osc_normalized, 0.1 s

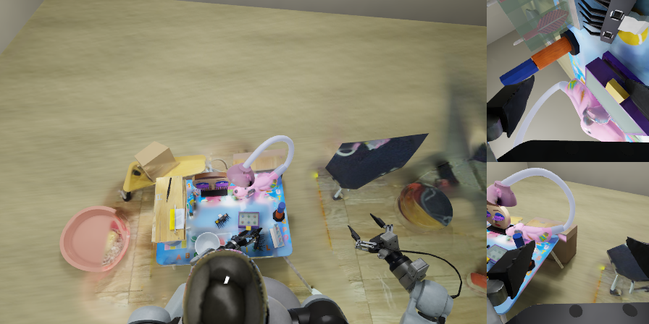R 298 -449 311, 89 36 -28, 38 -92 2, 92. L 357 -87 59, 60 -72 -35, 20 55 -81, 92. Camera 42 -32 1288, 47 -2 -88, -7 -100 -1

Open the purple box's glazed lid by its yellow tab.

[0.000, 0.000, 0.000, 0.000, 0.000, 0.000, -1.00, 0.010, -0.006, 0.063, 0.009, 0.013, -0.003, -1.00]
